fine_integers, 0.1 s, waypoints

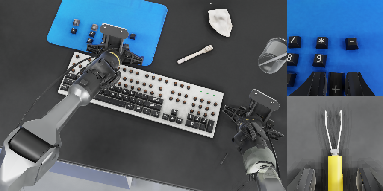R 491 -275 16, 58 -19 -79, -30 -95 0, 37. L 613 142 48, 74 0 -68, -5 -100 -5, 16. Camera 114 -38 990, 36 8 -93, 21 -98 0
49057,-27499,1575,28473,-4416,9632,3728,61307,14154,4767,-28478,1110,-12528,1567

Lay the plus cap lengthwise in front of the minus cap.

48512,-27821,1175,28449,-4517,9136,3830,62320,12524,7111,-28436,1357,-13967,0
